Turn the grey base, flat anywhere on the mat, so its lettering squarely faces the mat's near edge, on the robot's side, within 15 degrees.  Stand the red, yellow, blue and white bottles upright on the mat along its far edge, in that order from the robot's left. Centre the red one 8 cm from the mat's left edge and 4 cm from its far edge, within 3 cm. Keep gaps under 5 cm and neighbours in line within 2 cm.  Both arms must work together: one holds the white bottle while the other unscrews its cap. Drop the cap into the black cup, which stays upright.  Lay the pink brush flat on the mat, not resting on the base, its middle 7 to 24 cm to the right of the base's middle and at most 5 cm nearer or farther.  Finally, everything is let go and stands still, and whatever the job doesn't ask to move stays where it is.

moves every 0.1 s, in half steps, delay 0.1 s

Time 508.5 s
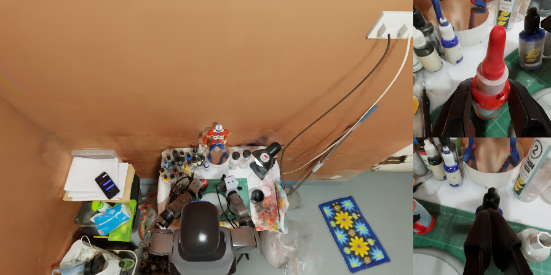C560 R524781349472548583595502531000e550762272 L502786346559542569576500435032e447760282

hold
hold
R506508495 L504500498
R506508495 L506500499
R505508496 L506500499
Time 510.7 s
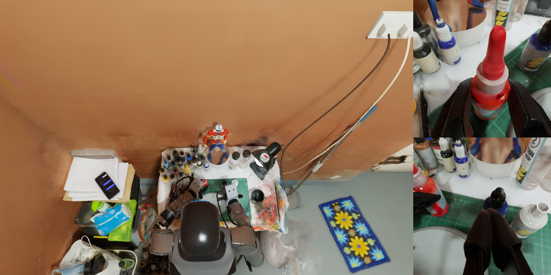C560 R524779339471547584595503531000e551760262 L503786346560542568575501434032e447760283

R505508493 L508502496
R505510493 L507502497
R505510493 L507502497
R505510493 L505502496
R505510493 L505502496
R505508493 L505502496
R506510495 L505502496
R506510495 L505502496
R506508495 L505502496
R505508493 L505502496
R506508495 L505502496
R506508495 L504502498
R505508493 L502502497
R505508493
R506508495
R505508493
R506508495
R505508493
R506508495
R506508495
R505508493 L501502498500502500523
R506508495 L500502500500502500523
R506508495 L499502502500500500520
R505508493 L493496507
R506508495 L493494507
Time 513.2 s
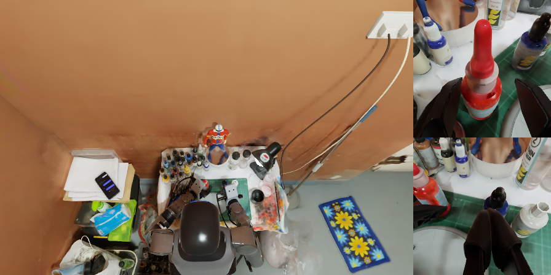C560 R524779339471547584595503531000e551760262 L505787345562543565573499431054e447760283

R505508493 L493494507
R505508493 L493494510
R502484494495500497514 L477480491
R497460493493498495514 L459468475
R478436504481484489527 L418456461495488507491
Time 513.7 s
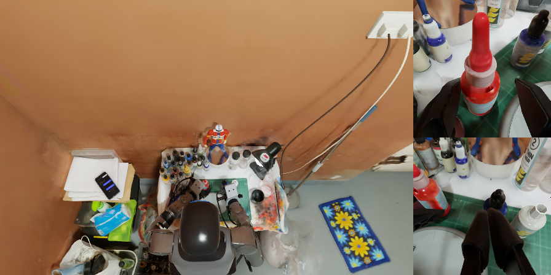C560 R523775340471546584595501532012e552760268 L502786341562544565572499431054e444758280

R460432512465470481518 L389450460490480510491
R437456518453456473516 L362456464481472516483
R418480514445442470508e556378694 L356462469478470519488
R386478531450434473505e509372685 L363478484467462523485
R374502535449440475500 L375492495458458527491e491490513
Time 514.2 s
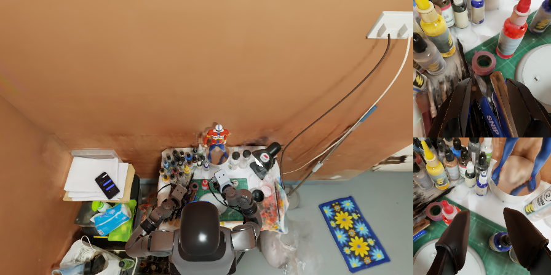C560 R508760349458563565580492559036e550752298 L475781332544563564583499445032e432752272

R384550532458454481500 L396506504450456527490e516514547
R407570540474462482500 L401518503445456528494
R443568555491476482507e464442538 L415540500450462524494
R448560551496480488507 L431554494455468520500
R464550538497488493505 L446556497474478516500
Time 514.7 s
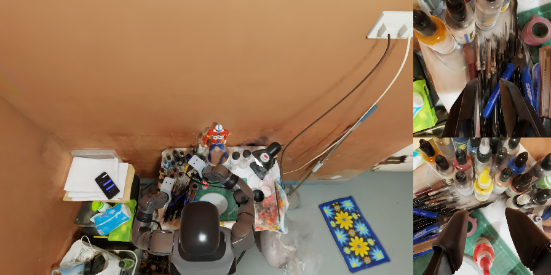C560 R485770356449578535557500582042e540736317 L458786332516588545595498470020e435753279

R473536532498492496500 L470548501489488509500e478482497
R490516525 L479528505500494507500e474480492
R501504520 L489512509503494502500
R507496515 L494500508503494499500
R505492511 L487498508503494502500
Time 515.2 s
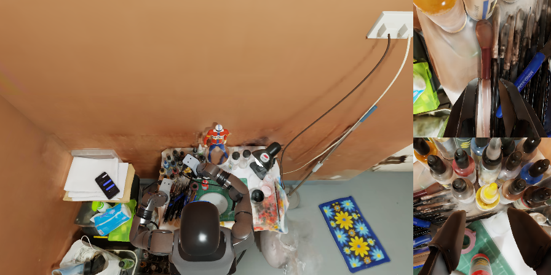C560 R480776358449580531553501585043e535733319 L456792331512591540596498474019e433752280

R507492512 L485496507502496504500
R505492511 L485496507502496504500
R505492511 L485496507502496504500
R505492511 L484496509502494504500
R505492511 L484496509502494504500
R505492511 L484494509504496505500
R505492511 L486494510505496503500
R505492511 L486492510505496503500
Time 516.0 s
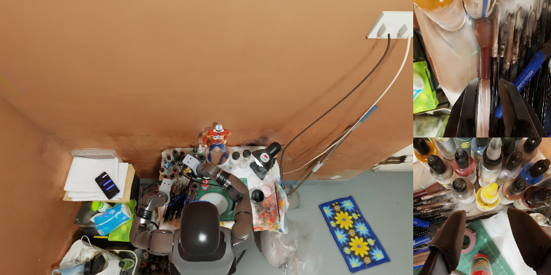C560 R481776358449580531553501585043e535733319 L456793331512591539596498474019e433752280

R505492511 L488492511505496503500
R505492511 L486494510504496505500
R505492511 L486494510504496505500
R505492511 L487494508502496504500
R505492511 L487494508503496502500
R505492511 L486494510503496502500
R503494507 L485492511505494503500
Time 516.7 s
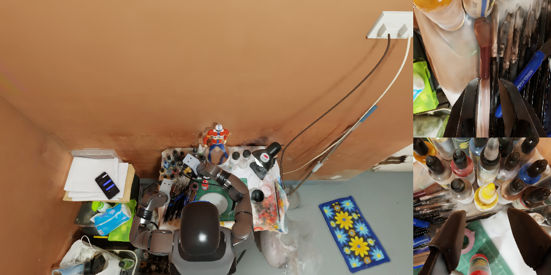C560 R481775359449580532553500585043e535733319 L456793331513591539596498473019e433752280

R502496504 L486494510504494505500
L486494510504494505500
L484494509504496505500
L485492511505496503500
L486492510505496503500
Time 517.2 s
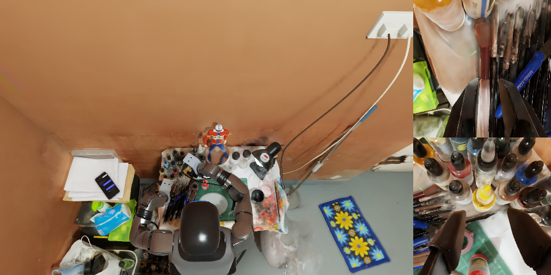C560 R481775359449580532554500584043e535733319 L456793331512591539596499474019e433752280

L486492510503494502500
L486492510505494503500
L486494510505494503500
L486494510503496502500
L486494510505496503500
L486494510504496505500
